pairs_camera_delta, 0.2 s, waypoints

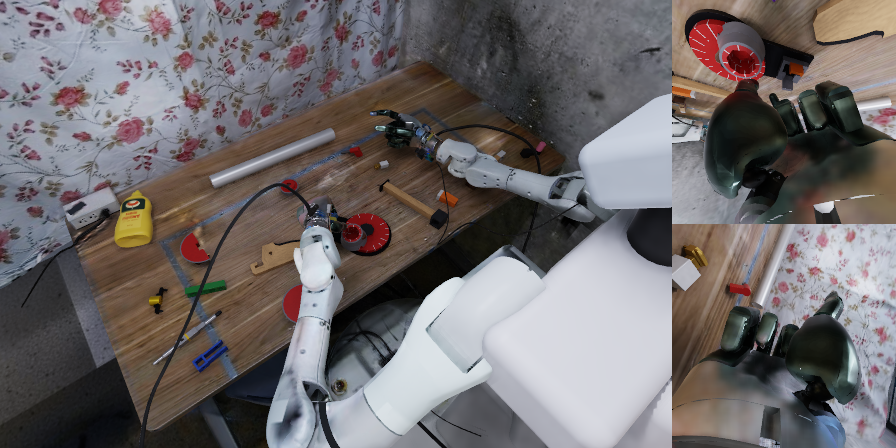R 121 -310 1275, -96 -17 -21, 7 58 -81, 95, tips 31 -106 245, 32 -223 245, 37 -138 147, 59 -137 142, 72 -143 123. L 8 -11 1119, 37 31 88, -54 -69 47, 27, tips -32 152 230, -31 189 229, -9 153 138, 12 156 132, 27 165 118. Camera 1002, 0 -59 -81

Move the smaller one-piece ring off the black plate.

L: position x=+6 y=+7 z=+7 rotation rx=-0.3 ry=+0.3 rz=-0.3 grip=+3 index index_x=+0 index_y=+0 index_z=+0
